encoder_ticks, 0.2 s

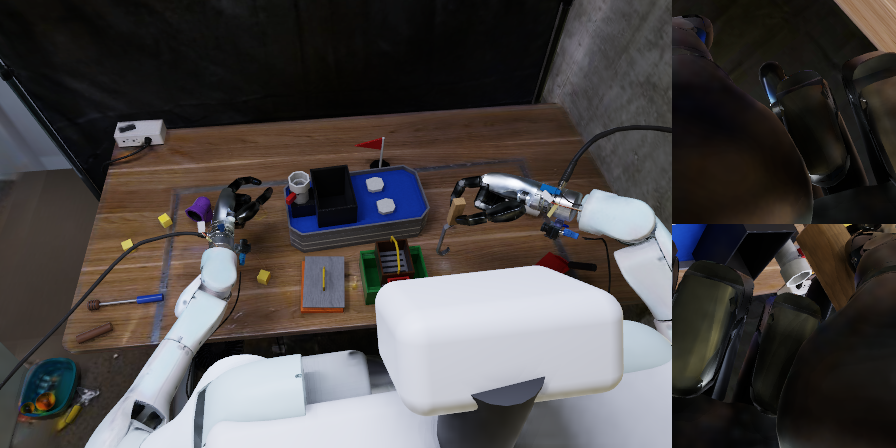R joints -88 -42 38 -144 13 -13 45, 366 -154 319, -7 92 -40, -100 -6 5, 15, tips 38 -145 240, 38 -168 240, 32 -137 143, 51 -142 133, 63 -144 118. L joints 65 50 16 -109 -27 5 19, 601 229 179, 55 -81 -21, 76 59 -27, 34, tips -42 144 235, -43 188 235, -17 148 143, 1 155 132, 19 160 122. Camera -149 142 1039, 58 -7 -81, -12 -99 0
1051,1569,2479,410,2198,1903,2556,15,38,-145,240,38,-168,240,32,-137,143,51,-142,133,63,-144,118,2783,2611,2228,803,1738,2106,2267,34,-42,144,235,-43,188,235,-17,148,143,1,155,132,19,160,122

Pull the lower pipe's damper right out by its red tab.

1082,1552,2496,465,2217,1925,2583,0,38,-145,240,38,-168,240,32,-137,143,51,-142,133,63,-144,118,2814,2637,2238,719,1783,2188,2333,34,-42,144,235,-43,188,235,-17,148,143,1,155,132,19,160,122
